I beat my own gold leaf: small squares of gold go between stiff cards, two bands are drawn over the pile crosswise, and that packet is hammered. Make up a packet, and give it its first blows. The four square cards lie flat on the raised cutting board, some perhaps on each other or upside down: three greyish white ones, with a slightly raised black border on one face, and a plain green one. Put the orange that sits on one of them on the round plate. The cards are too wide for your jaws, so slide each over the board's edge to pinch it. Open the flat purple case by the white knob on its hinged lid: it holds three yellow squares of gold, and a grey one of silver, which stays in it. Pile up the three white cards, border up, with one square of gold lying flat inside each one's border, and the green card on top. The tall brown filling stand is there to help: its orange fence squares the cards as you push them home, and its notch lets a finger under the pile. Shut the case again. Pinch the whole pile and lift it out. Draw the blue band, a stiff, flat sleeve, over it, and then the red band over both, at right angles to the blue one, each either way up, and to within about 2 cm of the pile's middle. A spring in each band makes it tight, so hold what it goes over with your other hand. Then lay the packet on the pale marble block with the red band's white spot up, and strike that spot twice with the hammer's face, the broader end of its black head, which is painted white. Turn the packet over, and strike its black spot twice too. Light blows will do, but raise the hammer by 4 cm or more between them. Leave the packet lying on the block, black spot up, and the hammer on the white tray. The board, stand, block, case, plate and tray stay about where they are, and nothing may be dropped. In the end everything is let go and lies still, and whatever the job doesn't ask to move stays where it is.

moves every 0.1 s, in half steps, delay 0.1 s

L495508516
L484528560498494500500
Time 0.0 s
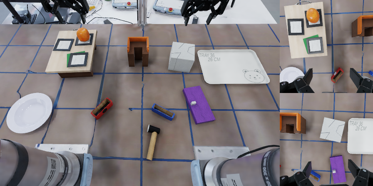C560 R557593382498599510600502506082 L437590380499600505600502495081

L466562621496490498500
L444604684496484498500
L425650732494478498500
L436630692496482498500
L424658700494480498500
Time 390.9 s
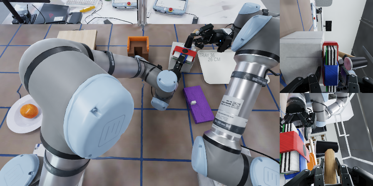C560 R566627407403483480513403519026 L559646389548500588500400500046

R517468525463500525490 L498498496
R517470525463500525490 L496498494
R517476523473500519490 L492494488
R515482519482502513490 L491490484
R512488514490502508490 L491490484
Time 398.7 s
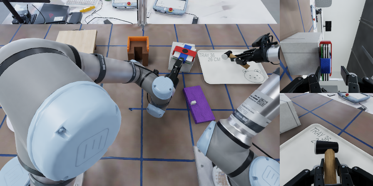C560 R639665403456572554574496567025 L554643380548500588500400500046

R498542500
R498540500
R498536500
R498534500
R498530500
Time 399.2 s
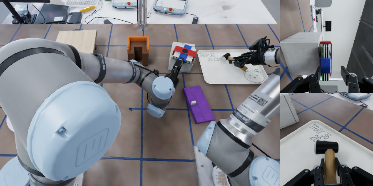C560 R639670403456572554574496567025 L554643380548500588500400500046

R498526500
R496522500
R496518500
R496514500
R496510500
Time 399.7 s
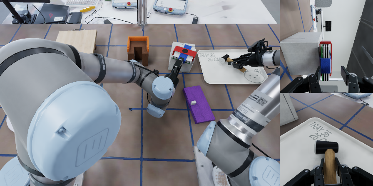C560 R639673403456572554574496567026 L554643380548500588500400500046

R498508500500498500531
R498506500500498500531
R498504500500500500531
R500500500500500500531
R500498500500500500528
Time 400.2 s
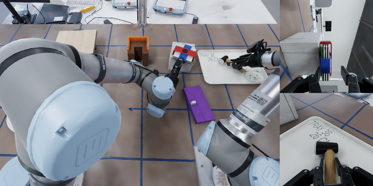C560 R638674403456572553574496567035 L554643380548500588500400500046

R500498500500500500514
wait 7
R502496498
R504492498
R506484494
R508476492
R510470490
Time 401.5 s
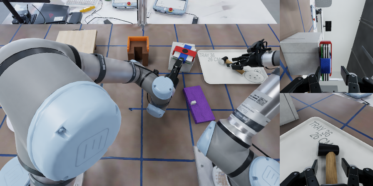C560 R639673403456572553574496567056 L554643380548500588500400500046

R510464488
R510462486
R513460484
R513460484
R513458484
